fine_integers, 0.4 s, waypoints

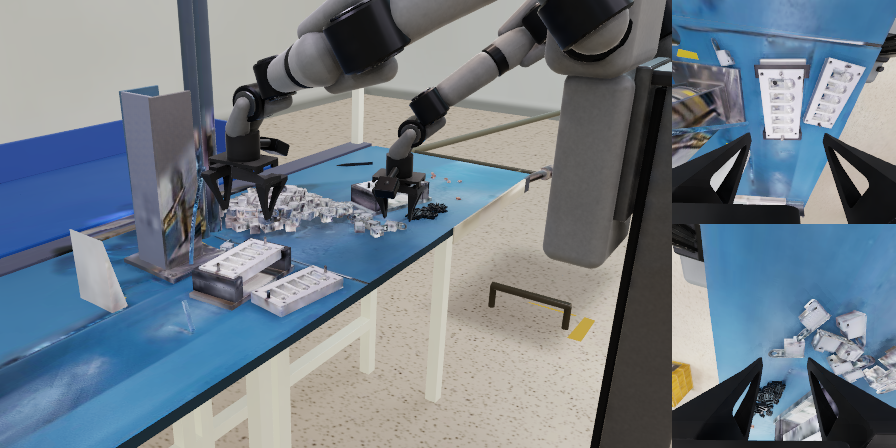R 421 -142 34, 0 -2 -100, 96 27 0, 53. L 491 249 146, 0 0 -100, -99 -12 0, 89. Camera -277 1014 537, 56 -75 -36, -80 -60 1
42148,-14211,3447,18900,24922,-205,5322,49078,24926,14590,-23461,20879,-9,8947

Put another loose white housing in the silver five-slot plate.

42182,-13831,1497,18870,25059,-93,5414,49079,24927,14594,-23469,20894,-1,8929
